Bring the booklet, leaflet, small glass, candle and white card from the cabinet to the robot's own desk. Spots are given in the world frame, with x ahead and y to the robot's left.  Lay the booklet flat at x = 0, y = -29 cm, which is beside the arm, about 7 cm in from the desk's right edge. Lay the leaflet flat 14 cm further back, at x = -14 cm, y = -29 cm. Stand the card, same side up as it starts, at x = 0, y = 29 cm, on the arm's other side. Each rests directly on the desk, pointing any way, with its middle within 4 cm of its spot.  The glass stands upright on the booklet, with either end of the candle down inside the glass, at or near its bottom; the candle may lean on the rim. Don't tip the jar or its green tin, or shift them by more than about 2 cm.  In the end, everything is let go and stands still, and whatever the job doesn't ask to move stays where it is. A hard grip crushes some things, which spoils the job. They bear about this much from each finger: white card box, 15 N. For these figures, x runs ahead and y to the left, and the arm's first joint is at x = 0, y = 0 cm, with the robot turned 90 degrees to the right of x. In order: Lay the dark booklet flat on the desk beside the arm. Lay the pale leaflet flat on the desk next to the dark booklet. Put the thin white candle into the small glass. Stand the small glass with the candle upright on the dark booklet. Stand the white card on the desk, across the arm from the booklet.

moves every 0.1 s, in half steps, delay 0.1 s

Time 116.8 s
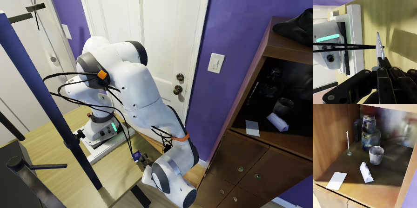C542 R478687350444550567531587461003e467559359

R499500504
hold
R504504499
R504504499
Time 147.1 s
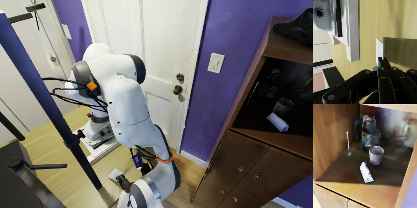C542 R454693328438548562534588466002e465565352

R509510496497502497519
R510508498497502497517
R508508500497502497507
R506508501
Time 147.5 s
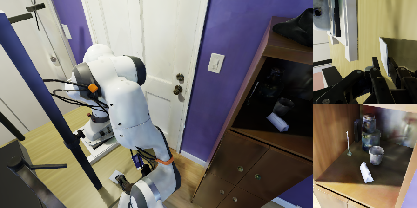C542 R454694327438548561534587466021e465566351

R507506503
R505504505
R503504505
R501502506
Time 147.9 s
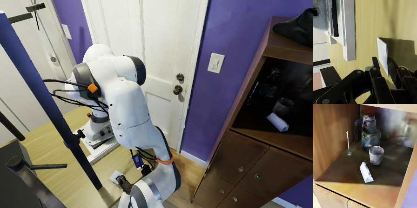C542 R455694326438550561535587465021e465566351

R501502506
R501500504
R509514494
R517528484
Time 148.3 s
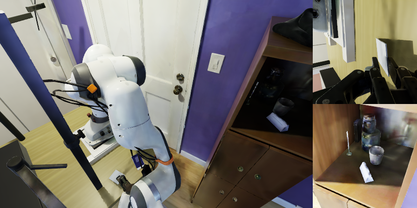C542 R455695327439550562535587465021e465566351

R532528469
R543522454
R538512457
R543468452
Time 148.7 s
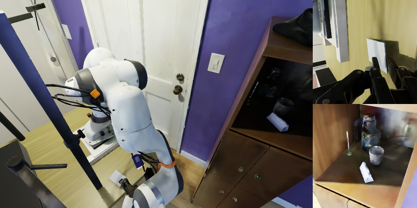C542 R460699323440552561537585463021e467569349

R548428449
R540428459
R529446471
R514468489
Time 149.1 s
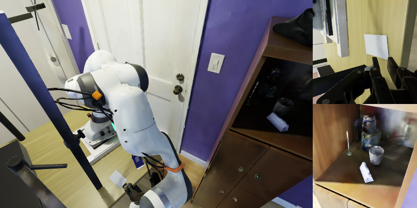C542 R465692316440552561536585463021e467571348

R502480500
R499484504505500503500
R500488502
R502492500
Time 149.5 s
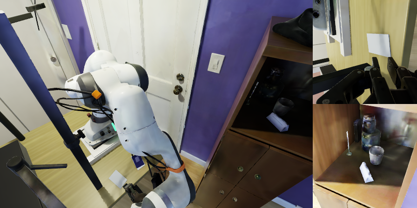C542 R465691316439551561535586463021e467571348

R502496498
hold
hold
hold
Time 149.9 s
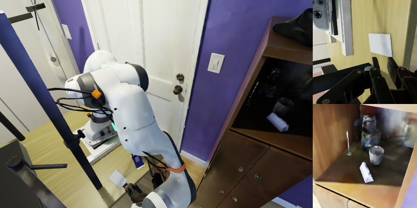C542 R466690316439550562535587464021e467571348

hold
R510504500501498496500e504502501
R540508504500502490500e507504503
R588514508499506478500e509504504
R642520512498510464500e514506507
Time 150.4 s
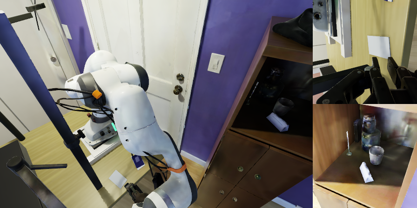C542 R469690317442551563537586464021e468572349

R696520517497512449500e516506509
R742514520495516440500e521508512
R779498524495520429500e523510513
R806476526498522423500e523512513
